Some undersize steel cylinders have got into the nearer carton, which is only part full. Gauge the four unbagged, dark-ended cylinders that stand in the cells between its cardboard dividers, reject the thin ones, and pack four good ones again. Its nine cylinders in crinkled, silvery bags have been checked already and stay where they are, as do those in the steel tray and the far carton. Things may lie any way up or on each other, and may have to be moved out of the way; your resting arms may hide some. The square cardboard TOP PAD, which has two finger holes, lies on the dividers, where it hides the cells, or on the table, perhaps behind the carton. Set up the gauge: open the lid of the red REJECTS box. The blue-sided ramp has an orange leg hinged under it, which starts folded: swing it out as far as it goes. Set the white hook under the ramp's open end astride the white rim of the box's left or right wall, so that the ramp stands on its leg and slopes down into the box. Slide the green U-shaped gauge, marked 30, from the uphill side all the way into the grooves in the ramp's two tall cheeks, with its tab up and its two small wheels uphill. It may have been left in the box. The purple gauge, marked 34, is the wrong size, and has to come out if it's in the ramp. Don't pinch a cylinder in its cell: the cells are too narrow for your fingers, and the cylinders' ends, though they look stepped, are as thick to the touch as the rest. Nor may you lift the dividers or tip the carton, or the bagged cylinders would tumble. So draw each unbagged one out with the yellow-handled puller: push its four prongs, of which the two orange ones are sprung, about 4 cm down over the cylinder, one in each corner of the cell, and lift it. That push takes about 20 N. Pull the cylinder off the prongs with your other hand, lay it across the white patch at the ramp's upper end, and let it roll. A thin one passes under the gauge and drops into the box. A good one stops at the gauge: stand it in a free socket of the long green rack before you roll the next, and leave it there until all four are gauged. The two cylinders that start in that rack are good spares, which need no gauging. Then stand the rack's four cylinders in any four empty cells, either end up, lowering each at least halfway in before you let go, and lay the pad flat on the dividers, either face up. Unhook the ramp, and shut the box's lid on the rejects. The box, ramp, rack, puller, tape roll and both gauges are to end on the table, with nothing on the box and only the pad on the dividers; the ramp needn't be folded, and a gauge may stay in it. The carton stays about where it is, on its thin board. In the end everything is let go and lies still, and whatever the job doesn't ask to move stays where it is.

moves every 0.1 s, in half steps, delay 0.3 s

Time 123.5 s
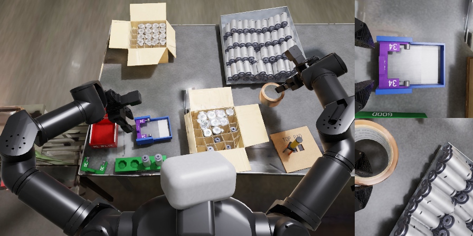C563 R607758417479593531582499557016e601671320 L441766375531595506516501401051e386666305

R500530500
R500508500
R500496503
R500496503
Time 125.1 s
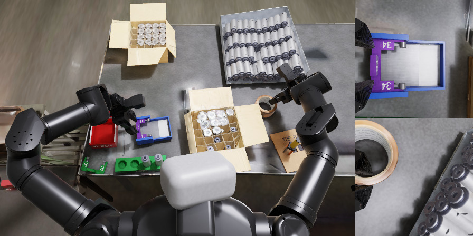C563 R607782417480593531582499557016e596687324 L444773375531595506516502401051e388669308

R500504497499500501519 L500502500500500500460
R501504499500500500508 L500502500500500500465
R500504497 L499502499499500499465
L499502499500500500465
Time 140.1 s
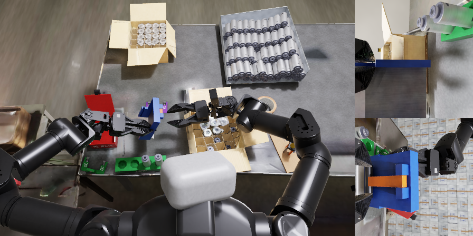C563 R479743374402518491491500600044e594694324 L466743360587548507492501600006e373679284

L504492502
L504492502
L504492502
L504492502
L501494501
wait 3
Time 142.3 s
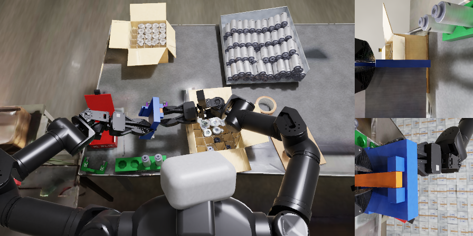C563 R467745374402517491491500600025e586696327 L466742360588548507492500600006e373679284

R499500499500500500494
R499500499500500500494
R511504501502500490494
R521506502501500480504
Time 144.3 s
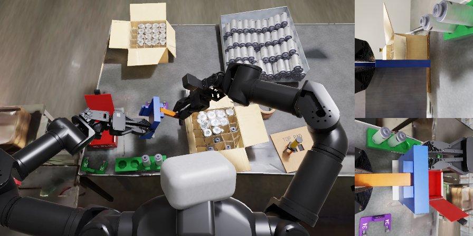C563 R487739376434575495492500600021e588657324 L466742360588547507493500600006e373679284

R496494498 L500504497
R496494498 L500504497
R496494498 L500504497
R496494498 L500504497
R496494498 L500504497
R496496498 L500504497
R496496498
R496496498
R496496498
R496498498
hold
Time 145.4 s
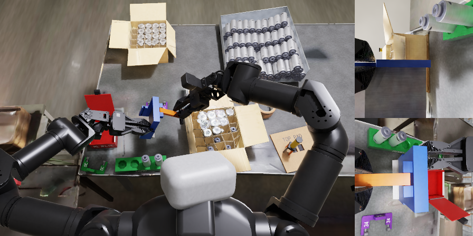C563 R487738376435575495492500600021e587655324 L466742360588547507492500600006e373679284

hold
R500494500500498492490
R503490500502498485490
R503486500502500482490
R504486502502500482490
R503488503504500483490
R503490503502500485490
R501494501500500492490
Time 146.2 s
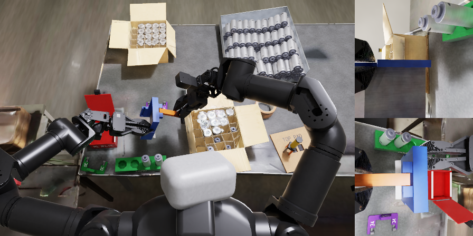C563 R488736375445583496492500600021e582650324 L466743360588548507493500600006e373679284

R503498503
R503500503
hold
R504502502
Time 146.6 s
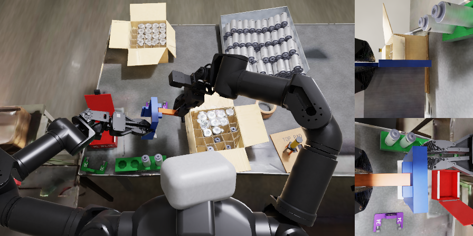C563 R487735375450586496492499600021e577647324 L466742360588547507493500600006e373679284

R504502502
R504502502
R504502502
R504502502
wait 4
R501502501501500499518
R501502501501500499518
R503502503501500499514
R503504503501500499506 L503496500
R503504503 L503496500
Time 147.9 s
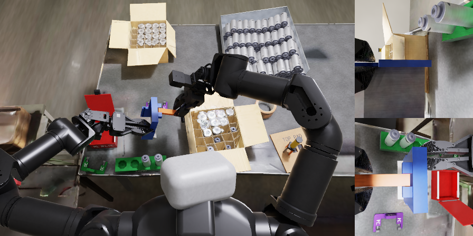C563 R487735375450586496491499600028e577647324 L466743360588548507492500600006e373679284

R503504503 L503496500
R503504503 L503496500
R503504503 L503496500
R503504503 L503496500
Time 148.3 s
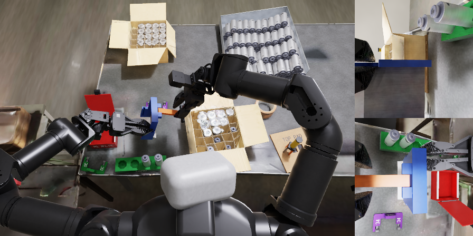C563 R487735375450586496491499600037e578646323 L466743360588548507492500600006e373679284

R503502500
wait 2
R514480504
R527458503
R544450504500504500508 L486506502498500510495
R554458497500506503508 L473514503498500521495
R578484488500510506507 L454520506498502537495
R599506481500512506500 L439526507498502548495
R615518474500514508500 L433526512499502555495
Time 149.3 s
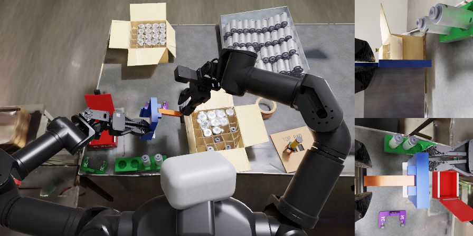C563 R494728375450586497493499600041e583644320 L464744360585552506493501600006e373678284

R620518472499516511500 L433526509499502558495
R625518471498516510500 L433528509499504558495
R622518471498516510500 L432530508497504557495
R620516472501516510500 L439532507499502547495
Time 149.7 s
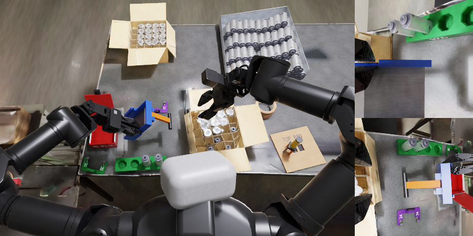C563 R515728372445584502502499600045e602646309 L451750361561579503493501600006e374673286

R623518472501518510500 L449532503498502537495
R622516471501518510500 L463534501498500521495
R620516472502518511500 L474534502500500508495
R619516473502516511500 L482524501
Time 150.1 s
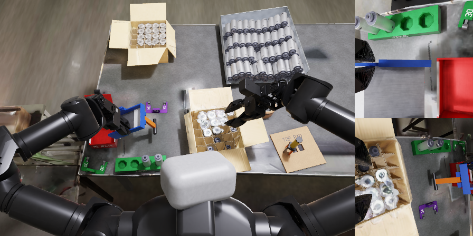C563 R541732366441580509513499599045e622657291 L439756363529596502495500600006e379665293

R620516475502516511500 L487512498
R620514478504518513500 L490504501
R621512479504520513500 L491504502
R621512479504520510500 L491504502
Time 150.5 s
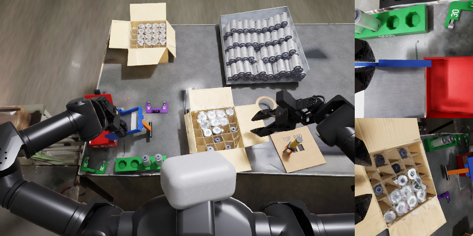C563 R567736360437576516524499597045e633677269 L436761363524597501496500600006e380664296

R624516476504518510500 L491504502
R626520475504518510500 L493504501
R629522475504520510500 L493504501
R620520475502518509500 L493504501
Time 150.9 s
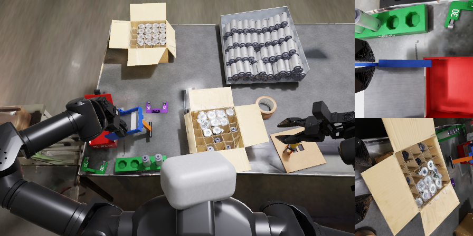C563 R592739355434571526536499593045e632697253 L435761363524597501496500600006e380665296

R616520476502518509500 L492504500
R583532484501512507500 L492502500
R551546491500510506500 L493502501
R514566501 L493502501
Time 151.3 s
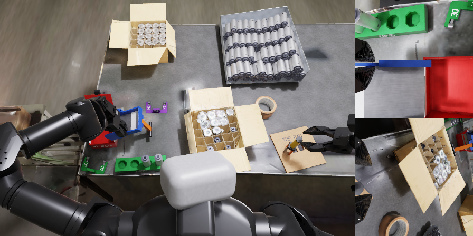C563 R617743350433566536547499589045e629704247 L435761363524597501496500600006e380665296

R493582507e500504508 L493502501
R486576505e501502510 L493502501
R489564499 L494502503
R493532501
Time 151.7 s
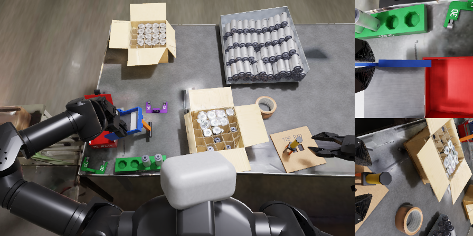C563 R625754349434563540552499586046e629705247 L435761363524597501496500600006e380665296

R497508500
hold
hold
L500508497500498503495
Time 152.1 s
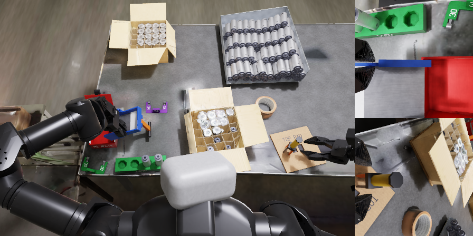C563 R623764350434563539551501586046e629706249 L435761363523597501495500600006e380665296

L503518494
L507522493500500503495
L504522496498500504495
L504518499
L503514500
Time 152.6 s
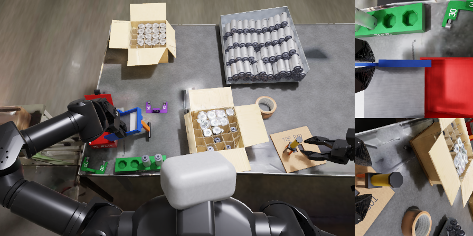C563 R623764350434563539551501586046e629706249 L434764363522598502494500600006e380665296

L501508501500500503495
L503506503
L501504501
L500504500501500501495
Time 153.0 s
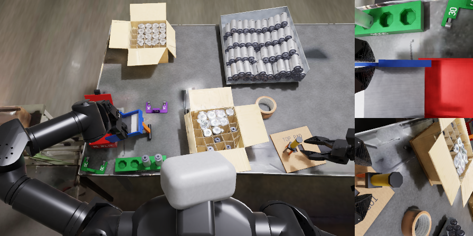C563 R623764350434563540551501586046e629706249 L435767363520598501494500600006e382665299

hold
hold
hold
hold
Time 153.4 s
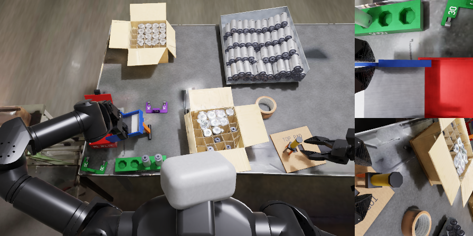C563 R623764350434563540551501586046e629706249 L435768363519598501494500600006e382665300

L500502500500500500525
L500502500500500500525
L500502497499500501520
L500502497499500501508
L502502496
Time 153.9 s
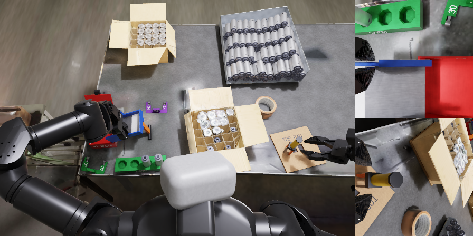C563 R623764350434563540551501586046e629706249 L435768363518598502494499600015e382665300

L500502494
L500502494
L500502494
L496480496
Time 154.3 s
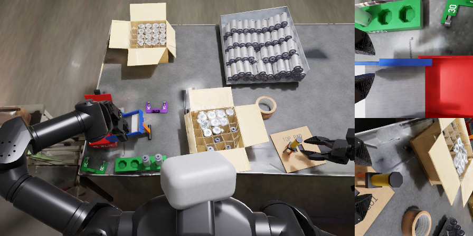C563 R623764350434563540551501586046e629706249 L435768363518598502494499600029e382665300

L492458494
L479458500499494501523
L469470498498488504523
L444496494498474510517
L425514492496464514506
L406526485491452517500
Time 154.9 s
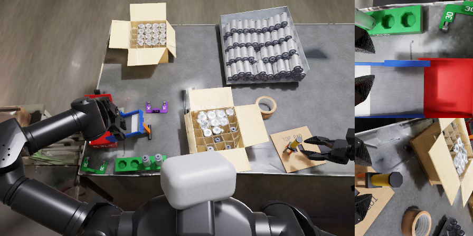C563 R623764350434563540551501586046e629706249 L431761363516599502490500600046e381663297

L397528485491444519500
L405530470492442512500
L417530456495442507500
L428534441500438500500
